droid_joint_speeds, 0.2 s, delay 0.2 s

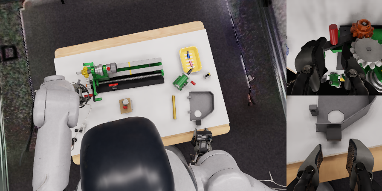R joints -136 -45 60 -101 -32 33 -45, 128 -324 37, 85 -16 -51, -19 -98 0, 37. L joints -23 -107 104 -89 168 16 -30, 394 174 104, 2 -24 -97, 100 -2 2, 20. Camera 155 -49 1361, 14 -3 -99, -20 -98 0

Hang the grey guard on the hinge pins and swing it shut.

[0.08, -0.02, -0.02, 0.04, 0.00, -0.01, 0.04, 0.69, 0.00, 0.00, 0.00, 0.00, 0.00, 0.00, 0.00, 0.83]
